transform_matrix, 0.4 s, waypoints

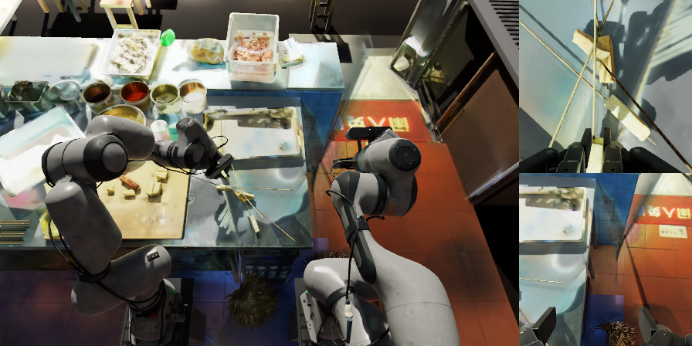R 350 -356 397, 48 0 -88, 4 -100 3, 89. L 499 81 53, -8 -34 -94, -62 75 -22, 17. Camera -184 -33 1255, 50 -2 -86, 0 -100 3
right matrix: 0.875 0.037 0.484 0.350 0.045 -0.999 -0.005 -0.356 0.483 0.026 -0.875 0.397; gripper: 0.089
left matrix: -0.780 -0.620 -0.082 0.499 -0.562 0.753 -0.343 0.081 0.275 -0.222 -0.936 0.053; gripper: 0.017

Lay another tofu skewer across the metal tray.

left matrix: -0.785 -0.618 -0.037 0.498 -0.553 0.727 -0.406 0.065 0.277 -0.298 -0.913 0.034
